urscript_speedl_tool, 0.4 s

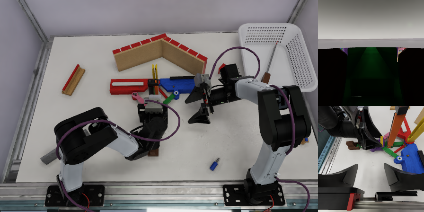R 83 852 467, -95 29 -10, -6 15 99, 88. L -47 879 497, 3 18 98, -100 -1 3, 53. Camera 929, -3 87 50, 100 3 0

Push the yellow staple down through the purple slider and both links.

speedl(in_tool([0.000, 0.000, 0.000, 0.00, 0.00, 0.00]), a=5) # right
rq_move(3) # right
speedl(in_tool([0.001, -0.009, 0.007, -0.06, 0.03, 0.01]), a=5) # left
rq_move(217) # left
